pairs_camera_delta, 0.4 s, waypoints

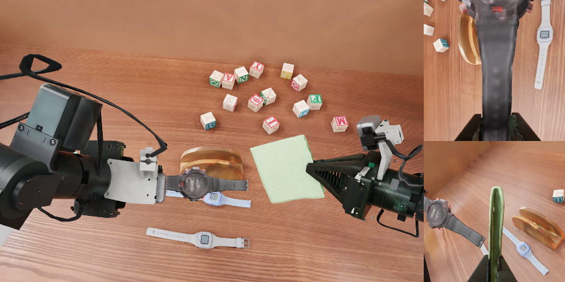R 162 42 562, -80 -25 54, 59 -31 74, 5. L -122 62 570, 39 14 91, -7 99 -13, 17. Camera 805, 2 -50 -87

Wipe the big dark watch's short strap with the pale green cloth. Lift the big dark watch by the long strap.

R: position x=-20 y=-9 z=+21 rotation rx=+3.0 ry=+3.8 rz=-10.1 grip=-5 | L: position x=+0 y=+0 z=+0 rotation rx=+0.2 ry=-0.1 rz=+0.2 grip=-17
